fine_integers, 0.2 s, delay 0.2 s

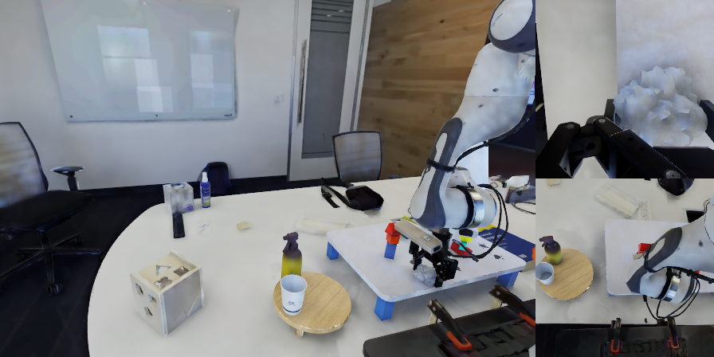R 367 -64 109, -3 -1 -100, 100 -2 -3, 77. Camera -146 612 662, 90 -28 -34, -29 -96 3
36711,-6417,10868,-22269,-21925,371,7682

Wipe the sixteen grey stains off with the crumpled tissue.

35875,-3062,10762,-22080,-21866,532,3725
